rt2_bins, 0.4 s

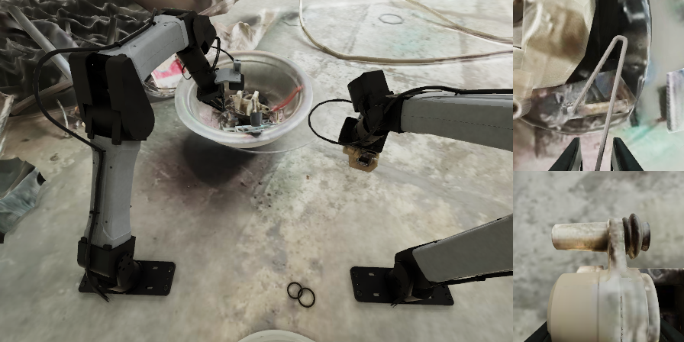R 349 -254 80, 50 -17 -85, -35 -94 -2, 47. L 472 131 104, 9 -29 -95, -99 -11 -6, 20. Camera -79 1 550, 57 3 -82, 3 -100 -2

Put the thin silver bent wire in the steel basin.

0 128 128 128 127 129 128 249 127 128 130 127 127 130 255
